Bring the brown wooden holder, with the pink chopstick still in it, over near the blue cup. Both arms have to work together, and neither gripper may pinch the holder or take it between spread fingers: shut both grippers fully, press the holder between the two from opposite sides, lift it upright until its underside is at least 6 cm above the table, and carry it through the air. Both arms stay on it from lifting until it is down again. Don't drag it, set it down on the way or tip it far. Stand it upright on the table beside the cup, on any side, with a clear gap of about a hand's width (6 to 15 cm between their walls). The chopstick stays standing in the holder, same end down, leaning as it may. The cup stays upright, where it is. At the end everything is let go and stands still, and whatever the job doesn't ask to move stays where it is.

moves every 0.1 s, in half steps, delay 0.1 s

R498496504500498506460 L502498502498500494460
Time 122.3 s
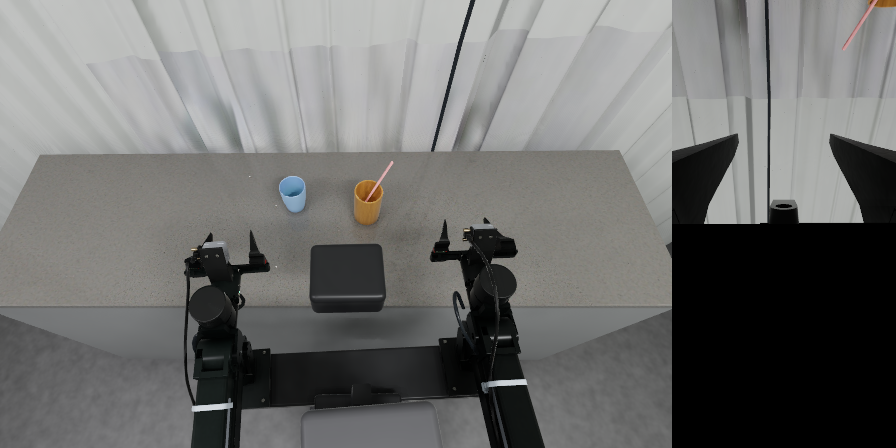C560 R568678353499506600400504498084 L442675345496502600400505496085

R496492506497496510460 L504496502497502488460
R489482513498494520460 L506492506496502476460
R482474519498492526460 L509490511493502467460
R480472526497490532460 L513488515491502461461
R479472532495488536476 L515484517493500459477
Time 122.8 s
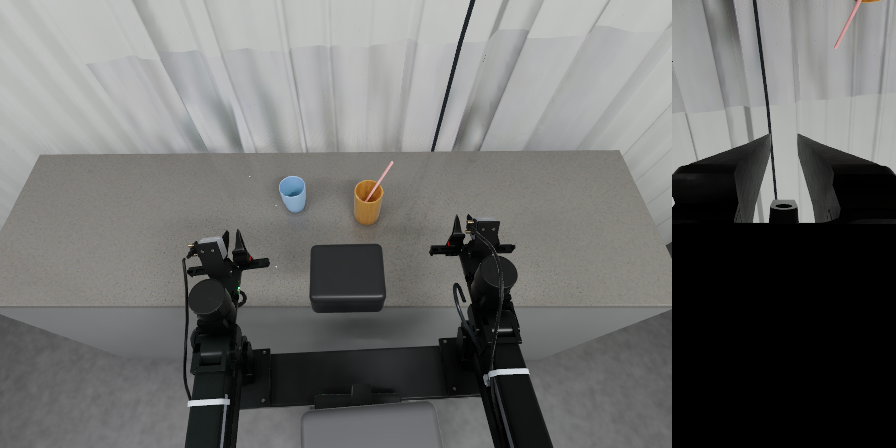C560 R567677356495511599400492496015 L443675347497508600402520496014

R479476538495490538495 L516486523491498457500
R475478542495490538500 L516486527491498457500
R474482548495490538500 L519490534491498457500
R474486552493490538500 L521492536491496457500
R473492558493490538500 L525496540491494457500
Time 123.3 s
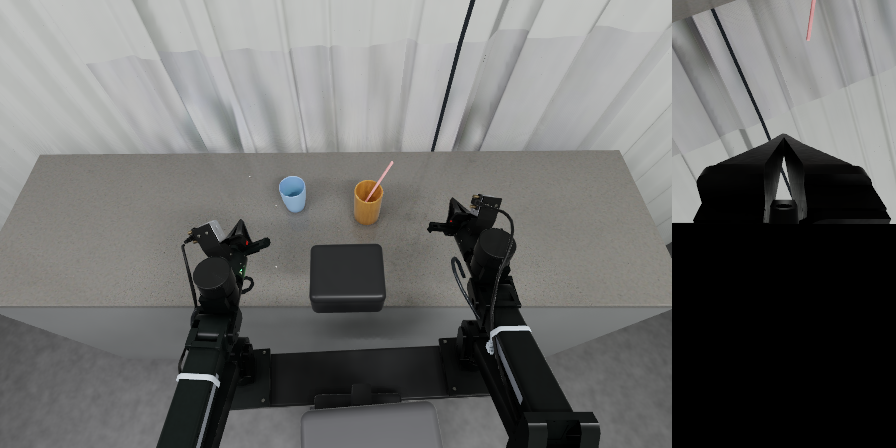C560 R562675366484517597407464491000 L448674353502518598413549492000

R473498562491492537500 L527500544491494457500
R471506566491492537500 L530508549491494459500
R471510568491492535500 L532510553491492459500
R481504543496494524500 L519502536496494474500
R481506541496496524500 L521506536498492474500
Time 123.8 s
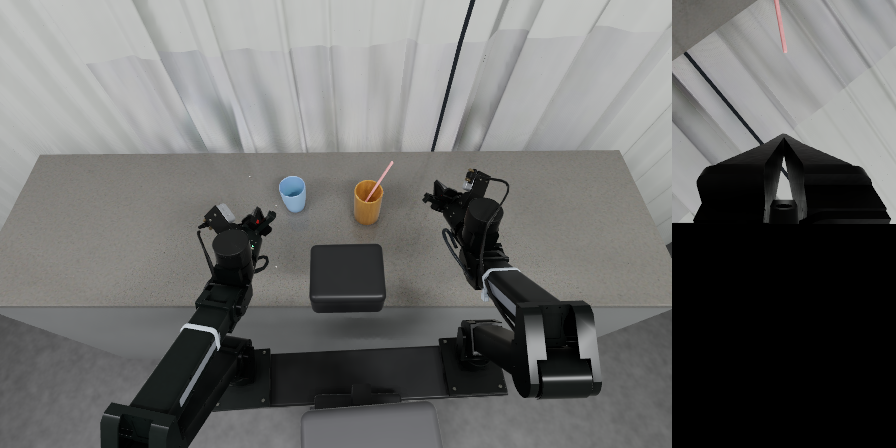C560 R556679380474522594421439492000 L454678363505528596433572483000

R478520554492494527500 L529516544494492471500
R480520547492494523500 L525516540494494475500
R480522545492496523500 L527518540496492476500
R478530552490496525500 L532526547494492471500
R478534550488496525500 L531528545494492473500
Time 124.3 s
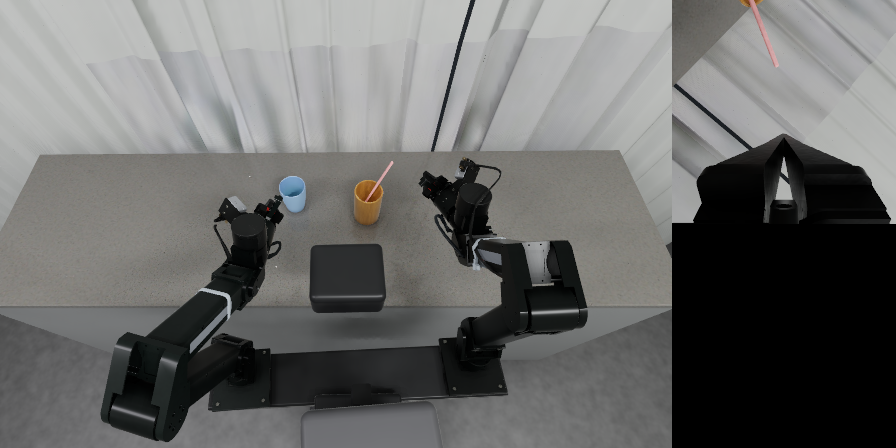C560 R551685392467523591434425495000 L461684372507534594449582474000

R478536546490496525500 L531528545496492474500
R478540548490496525500 L534534549494490473500
R478546548488494525500 L536540549492490475500
R478546544488496523500 L534542547494490475500
R479550540486496523500 L533548545494490477500
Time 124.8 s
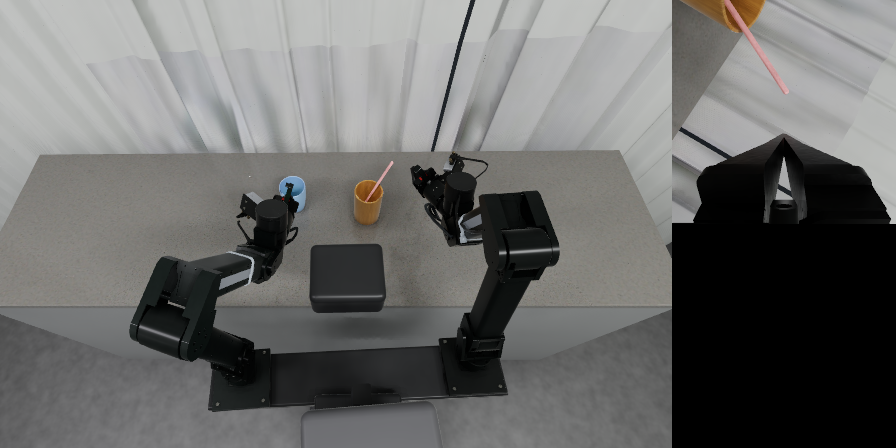C560 R546696404460526588450414502000 L469695383509540591467587464000

R479552540486496523500 L533548545494490477500
R486534525491498515500 L520528530497492484500
R484534521491498515500 L520532528495492486500
R484544529491496517500 L525544534493492483500
R481558533486496519500 L531560537491492481500
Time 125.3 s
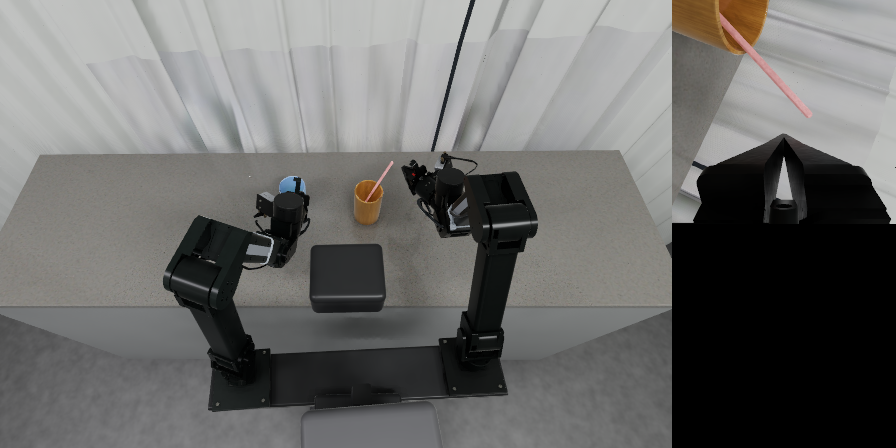C560 R542706412454528585463408510000 L476705392510544589483589458000

R488540519491498513500 L520538524495494488500
R487536517491498513500 L520538526495492488500
R484546523489498515500 L525550534495492486500
R482560523484496519500 L527568534491490483500
R489542513489498513500 L516542521495492488500
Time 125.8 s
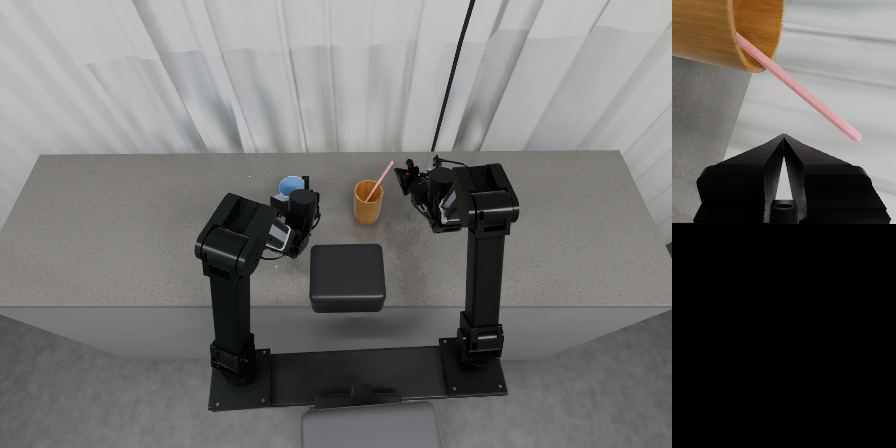C560 R539716418450529581474405518000 L482717399511548587496588452000

R491540511491498513500 L516540521495492488500
R487544515491498513500 L518550528495492488500
R487552511487498513500 L520560524493492489500
R487544509489498513500 L517550519493494489500
R494528504493498507500 L509528511496496494500
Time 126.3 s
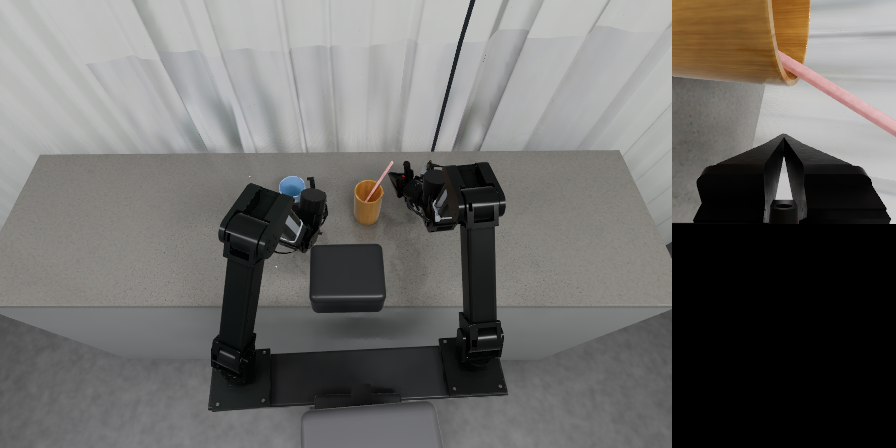C560 R536726422446530578484405525000 L486727405511551585507585448000

R494524500494498506500 L506528506496496496500
R496522502494500506500 L507532507496496496500
R494528502494500506500 L507534507496496496500
R496528500494498506500 L506528506
R496524500494498506500 L504522504496498498500
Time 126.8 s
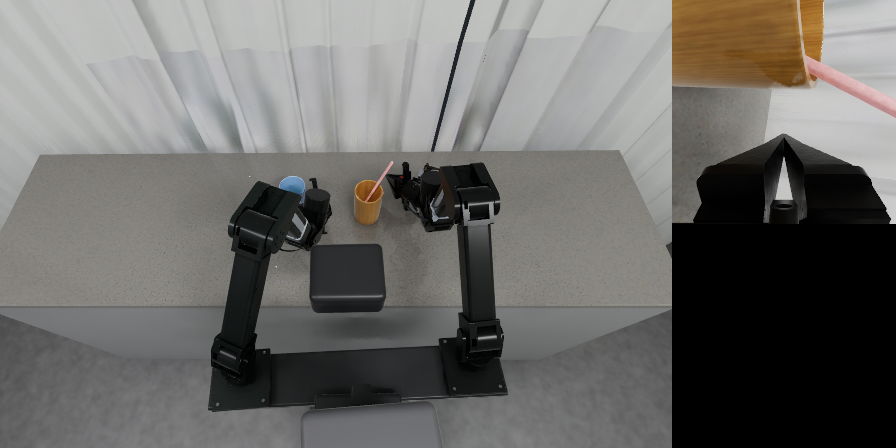C560 R535730423444531577488405529000 L488732408511552585513584447000

R498520500496498504500 L504522504
R498520498496500504500 L504526502496498498500
R498522498494500504500 L504530500494498498500
R498518498 L504524500
R498516498 L502518498
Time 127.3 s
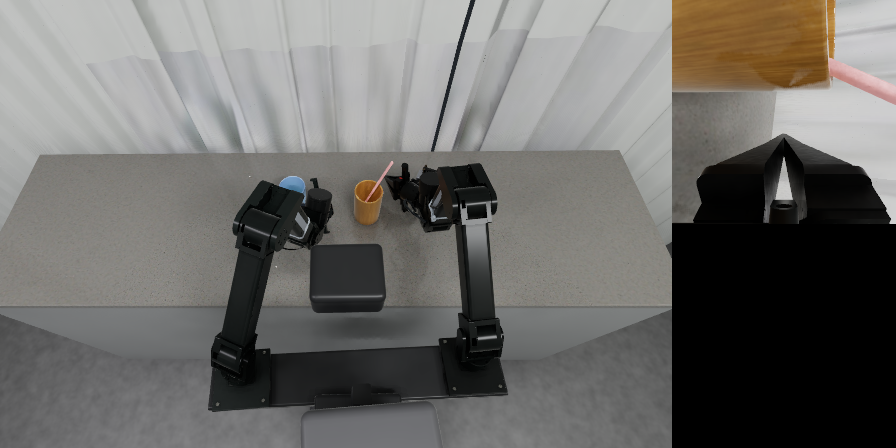C560 R534732424443531576491405531000 L489735410511553584516583446000

R498514496 L500516496
R500514496 L500516494
R500512496 L500514494
R500512494 L500514494
R500510496 L500510496
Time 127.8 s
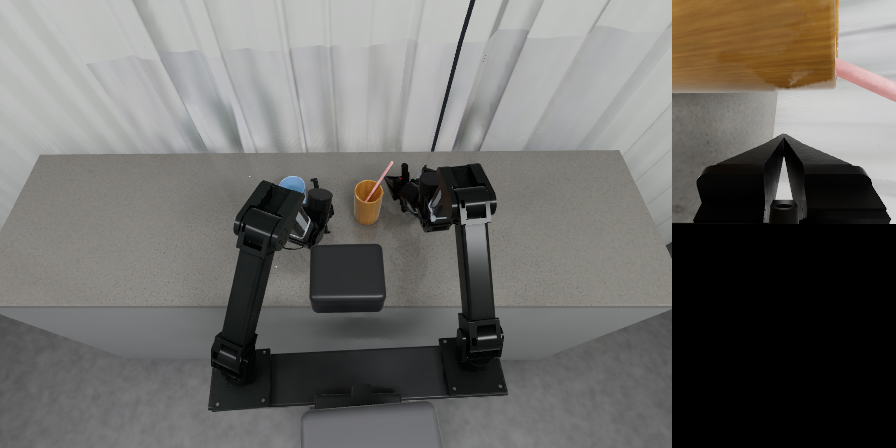C560 R534733424443531576491406532000 L489736410511553584516582446000

R500506498 L500506498
L500504498
hold
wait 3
R500502494500504500500 L506502502500502500500
R499504488500508500500 L514504503498506500500
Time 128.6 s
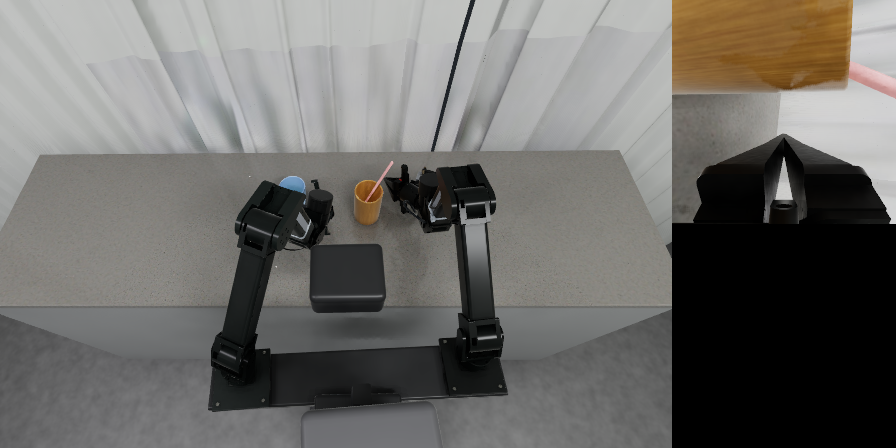C560 R534734423443532576491406533000 L490737409511554583516582445000

R497504484500512500500 L530504504498512500500
R497500484500514500500 L542506505498516500500
R495498486500514500500 L554506506496514500500
R493494489502514500500 L560506507496512500500
R492490497504510498500 L556504506498508500500
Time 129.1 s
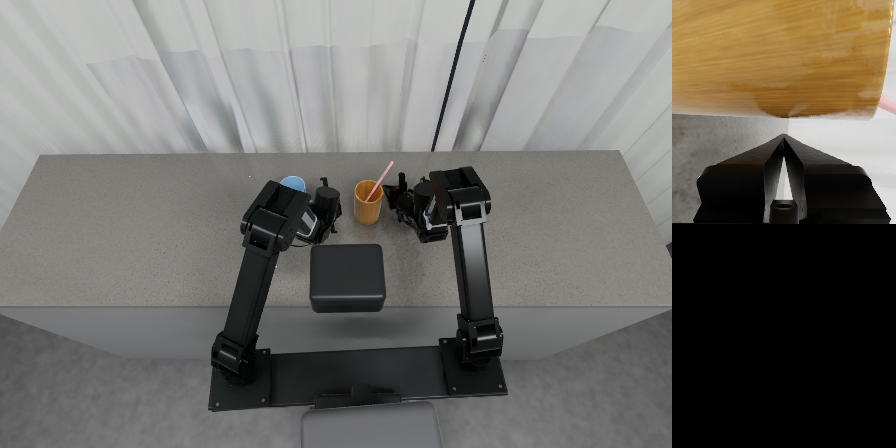C560 R533737418449534579494407536000 L498738411518555582512581443000

R494488502504504498500 L548504504
R488488503 L536502503
R478490498502500500500 L528500502498502500500
R465490491502492504500 L534496499498508496500
R457488487502486506500 L544490496501514492500
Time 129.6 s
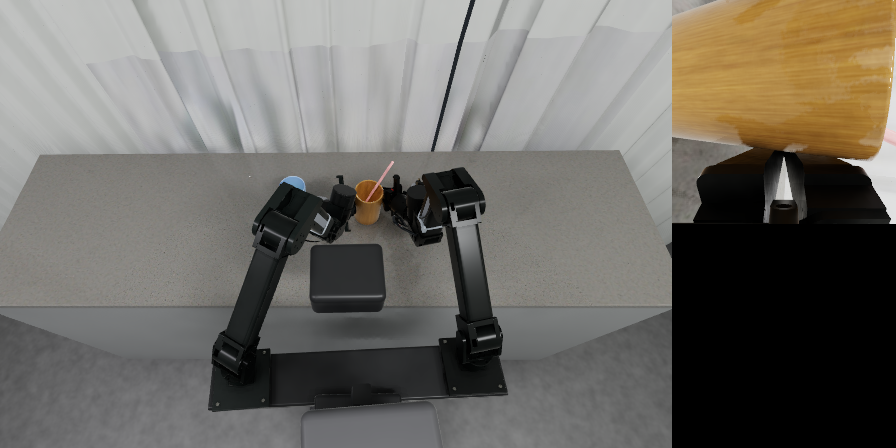C560 R529737417450534580494407536000 L508738412521555581510581442000

R457486485502482506500 L547486492501516492500
R457482483502482504500 L549482490501516490500
R457472485502482504500 L549470490501516490500
R457460487504482506500 L549458492503516490500
R457440489506482506500 L549440492503518490500
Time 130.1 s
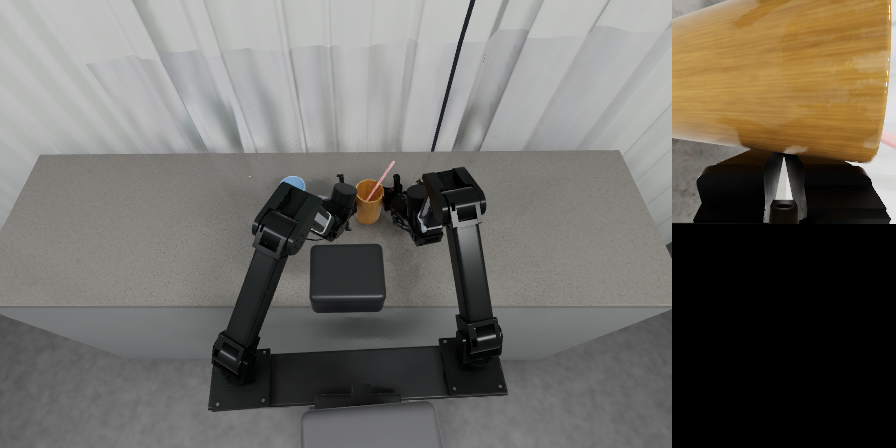C560 R530736417451534580495407537000 L508737413521556580510580441000

R457430487504480506500 L549430492503518490500
R457424485504480504500 L549424490503518490500
R455424482504480504500 L549424488503518490500
R455426480502480504500 L547428486501518492500
R457428483502480504500 L547428486501518492500
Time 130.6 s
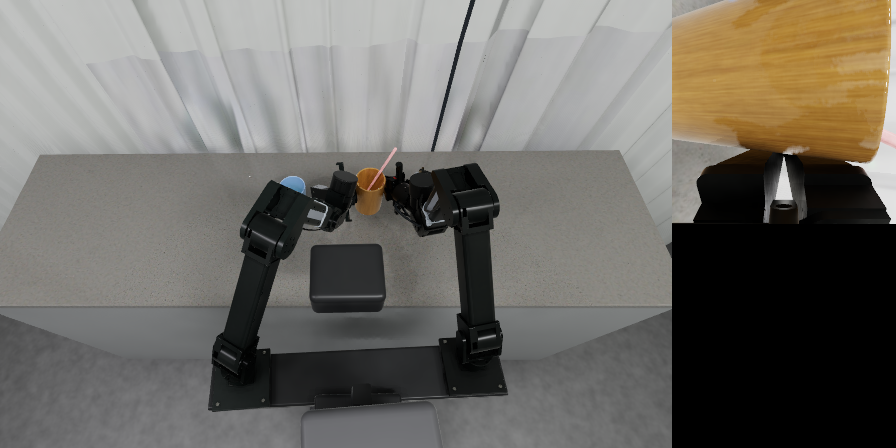C560 R530722418451533580495407535000 L508723413521555581511581442000

R457438483502480506500 L549440486501518492500
R459448483504482506500 L549450486501518492500
R459466481502482504500 L549466486501518492500
R457476483502482504500 L549476486501516490500
R459482485504482504500 L549482488503516490500
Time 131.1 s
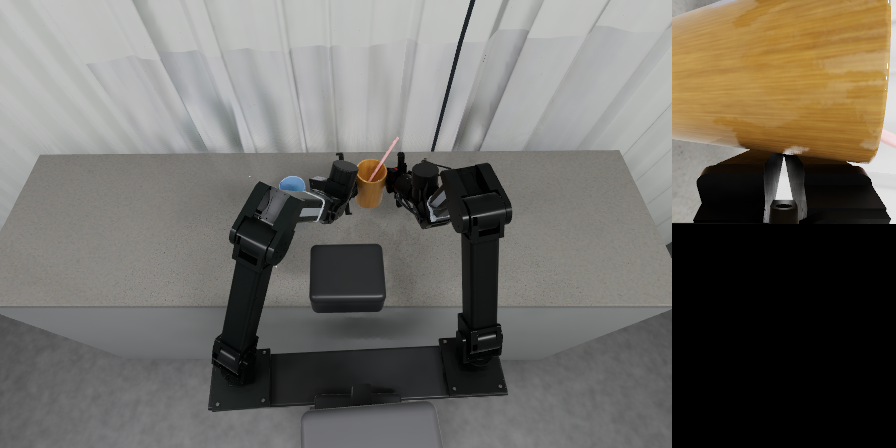C560 R529713418451534580495407536000 L508715413521556580510580441000

R457480485504482504500 L549482490503516490500
R457480485506482506500 L549482490503516490500
R457480485506482504500 L549482490503516490500
R457480485506482504500 L549482490503516490500
R457480485504482504500 L549482490503516490500
R447480482506480504500 L537482487503516490500
R437480479506480504500 L528482482503514490500
R416480469506478506500 L506482476503512490500
R405478464506476506500 L492480473505510490500
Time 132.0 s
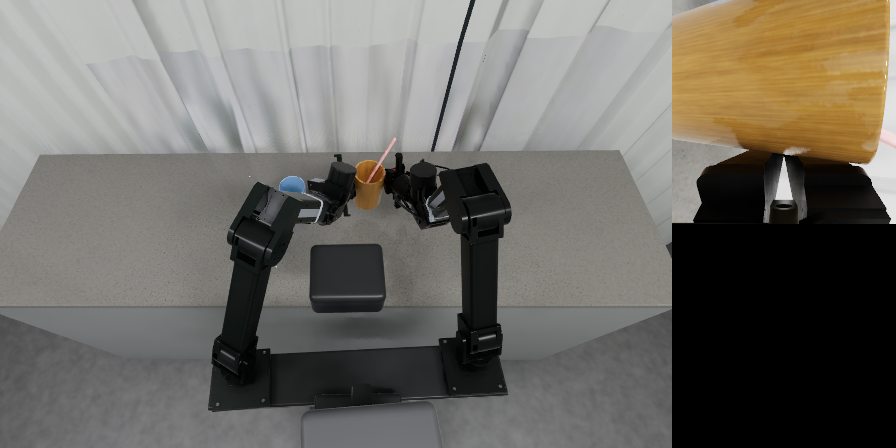C560 R528714417450534579494407537000 L507715412520556580511580441000

R397492462506476504500 L484494473505510490500
R397506460506476504500 L484508473507510491500
R411508463506478506500 L498508476505512490500
R428522470506480506500 L517522485505514490500
R442532477506482506500 L531532492507516489500
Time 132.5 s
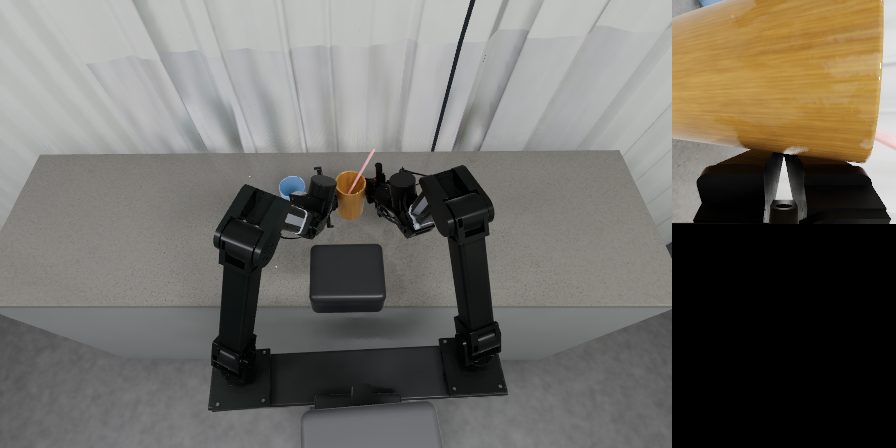C560 R514719412445534576492407536000 L493720406515557581514580441000

R448536476504482504500 L535534493507518489500
R451526480506484506500 L540524497507518489500
R457516485507484507500 L544514503507518491500
R459514485506484506500 L546512502507518491500
R459498485506484506500 L546496502507516491500
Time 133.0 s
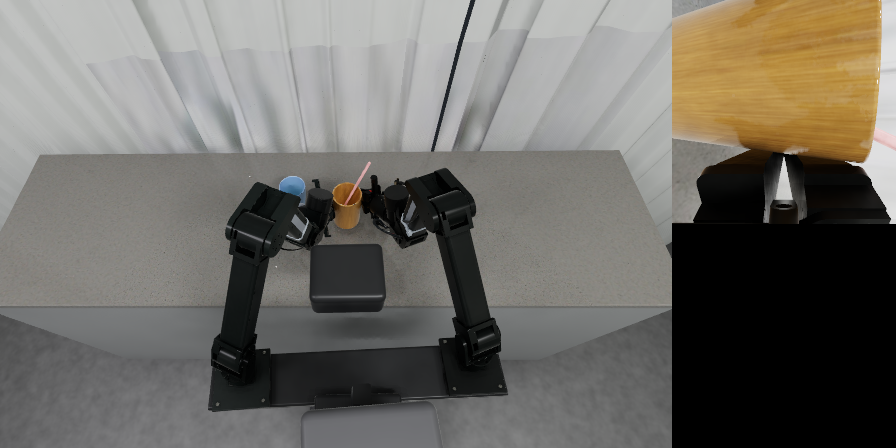C560 R512730410445535576492407537000 L491732404515557581514580441000

R459494483506484506500 L546492502507516491500
R459496483506484504500 L544494501507516491500
R457500483504482504500 L544498499505516490500
R457496483504482504500 L544494499505516490500
R459494483506482504500 L544492499505518490500
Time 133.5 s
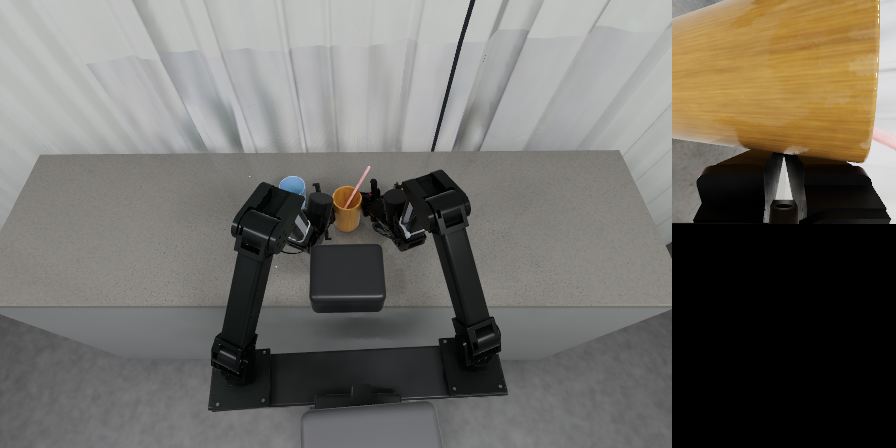C560 R512734410445535576492407537000 L491736404515557581514580442000

R459496481506482504500 L544494499505518490500
R459498481504484504500 L544496499505518490500
R459494481504484504500 L542492499505516490500
R457490483504482504500 L542486499505516490500
R457490481504482504500 L542486499503516492500
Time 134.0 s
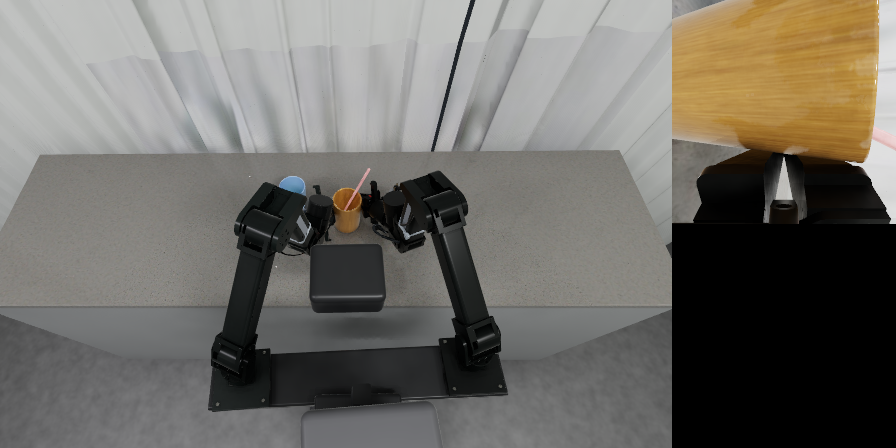C560 R512736411445534576492407536000 L492738404516556581514580442000

R458490479504482504500 L542486497503516492500
R460490479502482504500 L542488497503516492500
R458492479502482504500 L542486497503516492500
R458492479502482504500 L542486497503516492500
R458492479502482504500 L542488497503516492500
R460492479502482504500 L542488497503516492500
R481496488500492502500 L520494498502508496500
R502500500500500500500 L498500500500500500500
R508498501 L492498497
R514498501 L486498495
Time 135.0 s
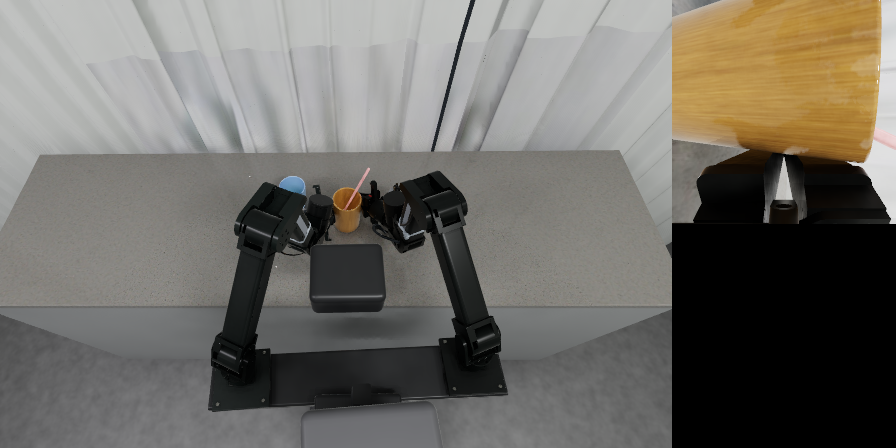C560 R512736411445533576492407535000 L491738404516556581514580442000

R522494498 L479492488
R534490499 L473484486
R541478491502500500525 L472476478504502500525
R541468483504500500525 L472470470504502500525
R542460473504500498540 L475462460502502498540
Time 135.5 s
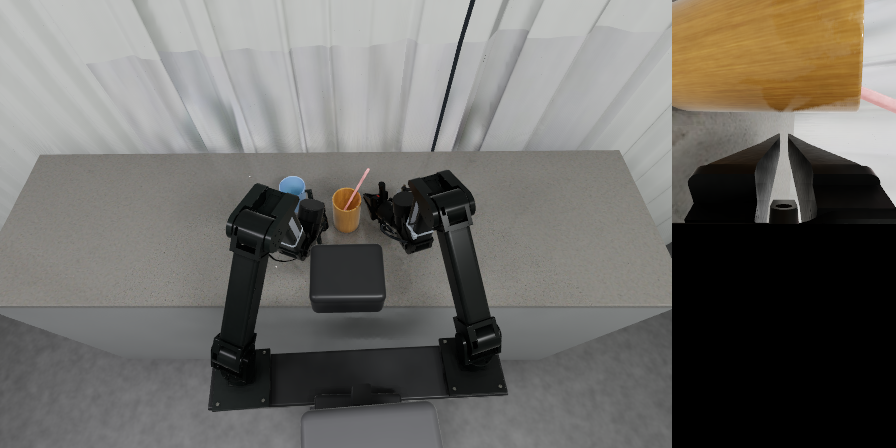C560 R519735409444535576493407537014 L485737399515557581514579441015

R543456467504498498533 L478458454502502498533
R539454465504498500540 L482458450504502498540
R537454463504500500535 L486458449504502500534
R529460466504500500522 L489462459502502500520
R522466474504498498507 L492468469502502500507
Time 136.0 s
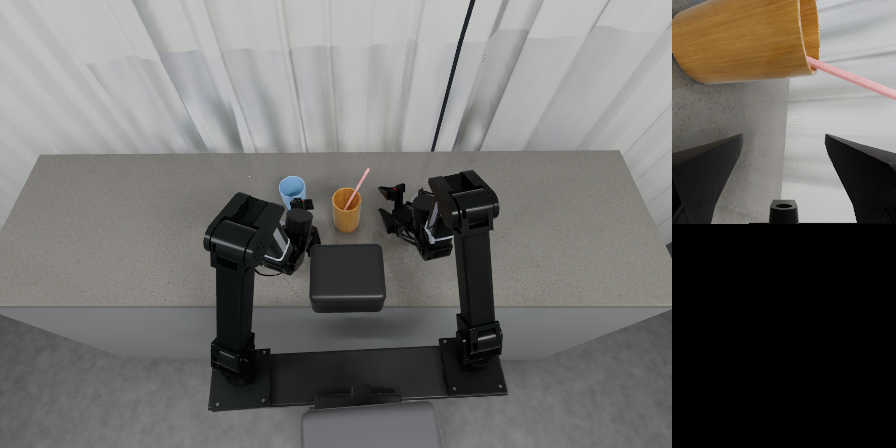C560 R529727400444534576493407537079 L480728387516556581515580442080

R511478487 L495486482
R504488496 L499496492
R502496500 L500498498
R502496500
R502496500
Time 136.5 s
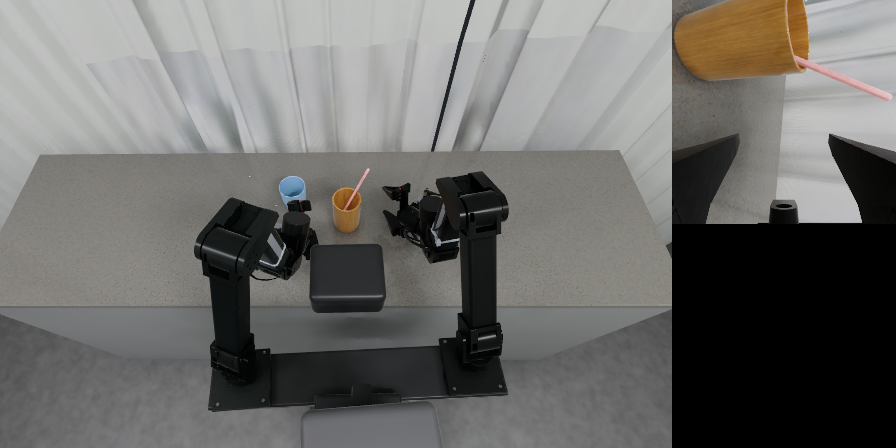C560 R531724397444534575492407536083 L480726384517556581514580442084

R502496500 L500496500
R502496500
hold
hold
hold
hold
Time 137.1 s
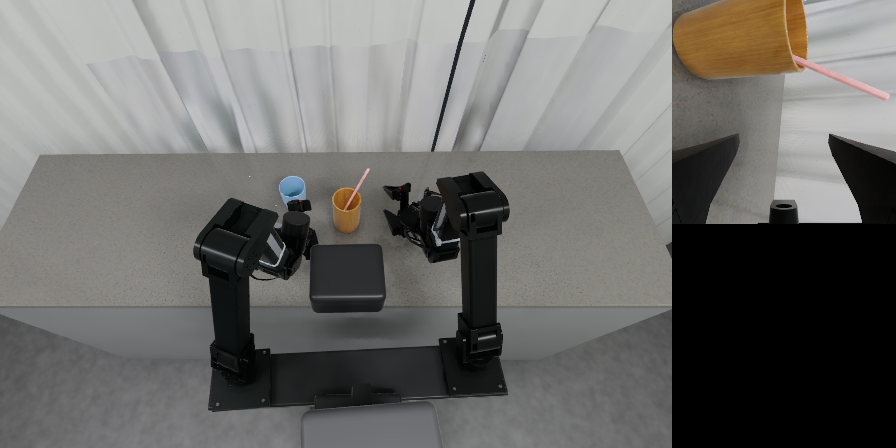C560 R531723397444534576492407535083 L480725384517556581514580442084

hold
hold
hold
hold
hold
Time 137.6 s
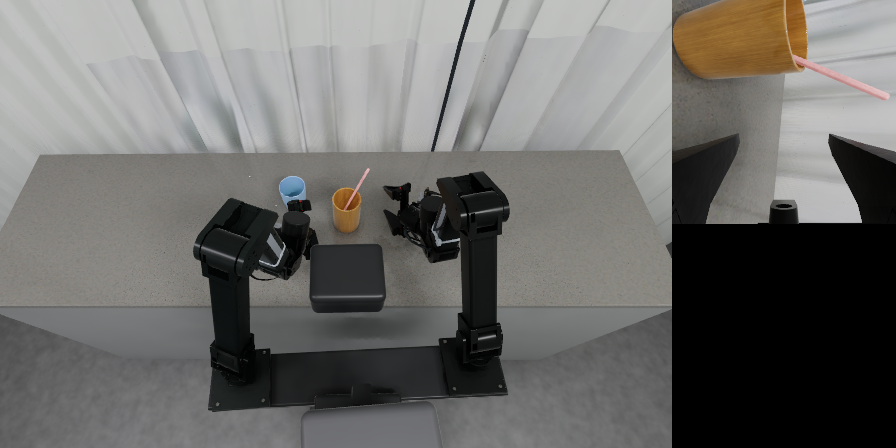C560 R531723397444534576492407535083 L479725384517556581514580442084

hold
hold
hold
hold
hold
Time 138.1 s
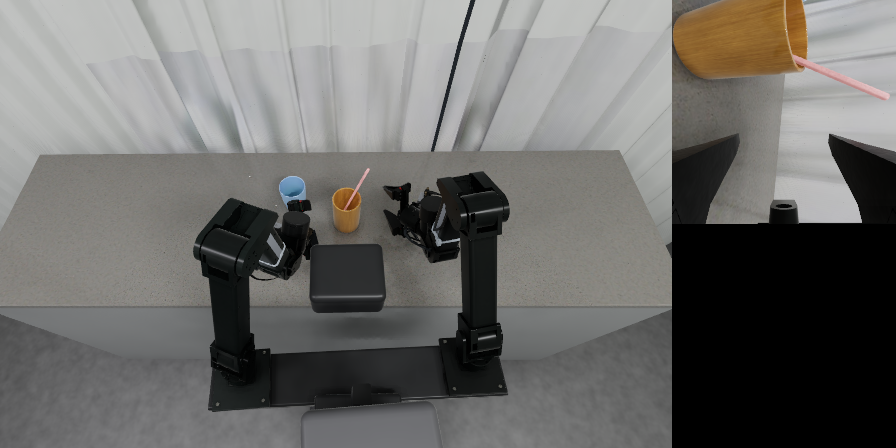C560 R531723397444534576492407535083 L480725384517556581514580442084

done
